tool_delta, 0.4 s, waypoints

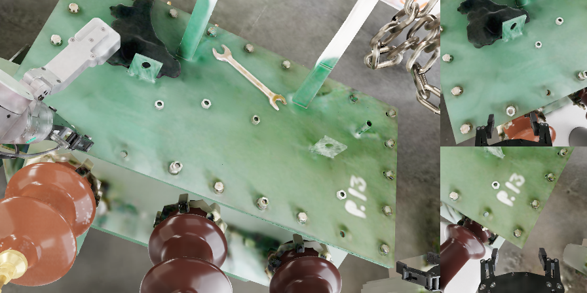R 594 621 134, -14 86 49, 96 0 27, 69. L -19 642 309, 28 86 41, 83 0 -56, 61. Camera 698, 31 86 42, 94 -34 0

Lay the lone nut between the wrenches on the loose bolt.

R500500500500500500501 L487500469501500499508
